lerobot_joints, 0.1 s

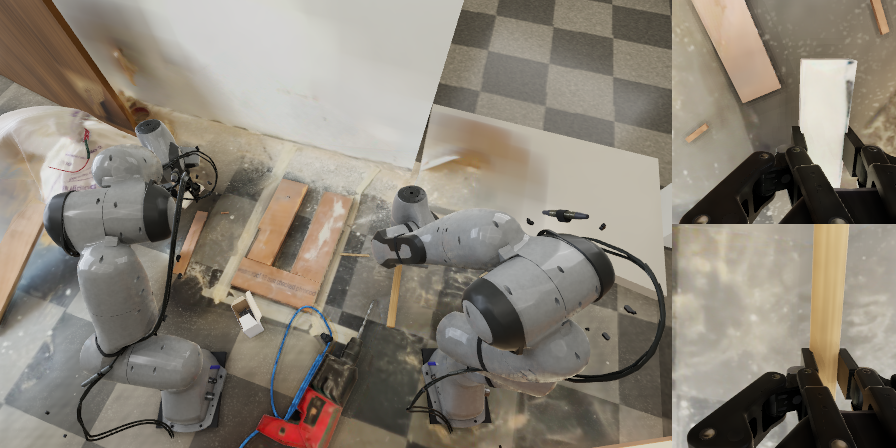R joints -27 -7 52 -158 10 147 27, 327 -247 74, -11 -5 -99, 21 97 -7, 23. L joints -9 29 18 -114 -14 140 51, 601 473 66, 0 0 -100, 56 83 0, 33. Camera -118 -38 1192, 46 0 -89, -2 -100 0
{"right_j1.pos": -27.1, "right_j2.pos": -6.6, "right_j3.pos": 52.1, "right_j4.pos": -158.2, "right_j5.pos": 9.8, "right_j6.pos": 146.6, "right_j7.pos": 27.4, "right_grip.pos": 26, "left_j1.pos": -9.1, "left_j2.pos": 28.8, "left_j3.pos": 18.1, "left_j4.pos": -114.0, "left_j5.pos": -13.7, "left_j6.pos": 140.4, "left_j7.pos": 50.6, "left_grip.pos": 37}

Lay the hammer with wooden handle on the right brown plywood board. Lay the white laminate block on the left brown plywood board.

{"right_j1.pos": -27.5, "right_j2.pos": -6.8, "right_j3.pos": 52.3, "right_j4.pos": -158.2, "right_j5.pos": 9.9, "right_j6.pos": 146.5, "right_j7.pos": 27.2, "right_grip.pos": 0, "left_j1.pos": -9.0, "left_j2.pos": 29.0, "left_j3.pos": 18.1, "left_j4.pos": -113.4, "left_j5.pos": -13.7, "left_j6.pos": 140.1, "left_j7.pos": 50.6, "left_grip.pos": 0}
